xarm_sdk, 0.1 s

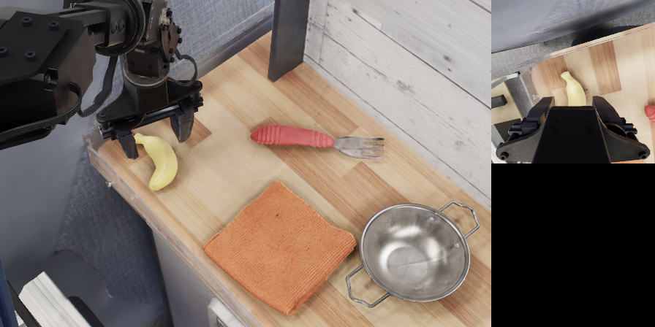R 231 187 41, -4 2 -100, 96 -26 -4, 42. Camera 36 -176 605, 36 42 -84, 76 -65 0
arm.set_servo_cartesian([231.4, 187.3, 41.3, -177.5, -0.3, 74.9])
arm.set_gripper_position(691)

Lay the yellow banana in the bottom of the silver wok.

arm.set_servo_cartesian([231.2, 186.0, 28.6, -179.9, 0.0, 74.8])
arm.set_gripper_position(662)
